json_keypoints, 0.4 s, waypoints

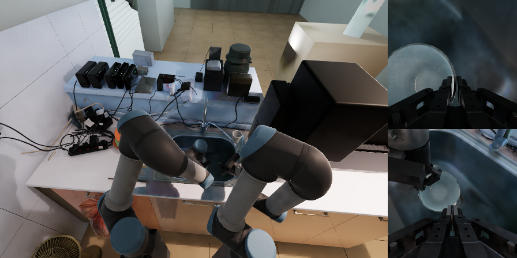R 436 -136 45, 53 56 -64, 78 -61 11, 1. L 456 31 -64, 6 13 -99, -70 71 5, 8. Camera -122 6 973, 67 3 -74, 8 -100 2
{"right": {"points": [371.8, -202.8, 121.0, 427.3, -129.0, 43.6, 444.0, -142.1, 46.0]}, "left": {"points": [448.0, 15.2, 54.4, 445.9, 40.5, -63.7, 465.3, 20.8, -65.0]}}

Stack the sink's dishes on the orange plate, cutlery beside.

{"right": {"points": [371.8, -202.8, 121.0, 427.8, -129.4, 43.7, 443.5, -141.7, 45.9]}, "left": {"points": [471.9, 82.1, 187.4, 472.8, 104.3, 69.0, 486.8, 90.1, 68.1]}}
